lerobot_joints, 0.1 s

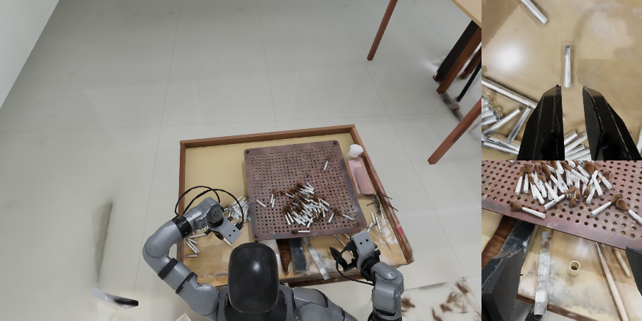R joints 38 -63 -98 -35 72 80 52, 169 -272 160, 73 33 -60, 41 -91 -1, 80. L joints -118 72 -105 -15 -33 4 -74, 232 104 51, -17 -19 -97, -75 66 0, 16. Camera -111 25 1011, 57 2 -82, 1 -100 -2
{"right_j1.pos": 38.3, "right_j2.pos": -63.4, "right_j3.pos": -97.8, "right_j4.pos": -34.7, "right_j5.pos": 71.6, "right_j6.pos": 80.0, "right_j7.pos": 51.9, "right_grip.pos": 100, "left_j1.pos": -117.6, "left_j2.pos": 72.0, "left_j3.pos": -104.6, "left_j4.pos": -14.7, "left_j5.pos": -32.7, "left_j6.pos": 4.4, "left_j7.pos": -73.7, "left_grip.pos": 20}

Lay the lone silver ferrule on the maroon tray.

{"right_j1.pos": 38.3, "right_j2.pos": -63.4, "right_j3.pos": -97.8, "right_j4.pos": -34.7, "right_j5.pos": 71.6, "right_j6.pos": 80.0, "right_j7.pos": 51.9, "right_grip.pos": 100, "left_j1.pos": -117.1, "left_j2.pos": 71.7, "left_j3.pos": -104.9, "left_j4.pos": -14.9, "left_j5.pos": -32.4, "left_j6.pos": 4.6, "left_j7.pos": -73.2, "left_grip.pos": 20}
